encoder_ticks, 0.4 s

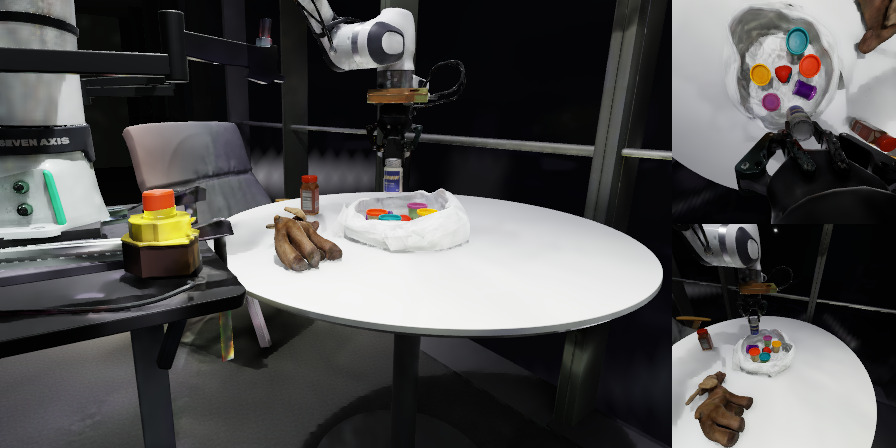R joints 9 48 7 -82 -8 131 -37, 706 184 159, 2 0 -100, -82 57 -1, 40. Camera 95 -754 296, 42 87 -26, 90 -43 0
2147,2592,2132,1115,1960,3544,1630,40

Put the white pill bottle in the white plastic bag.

2140,2613,2138,1157,1952,3512,1587,0
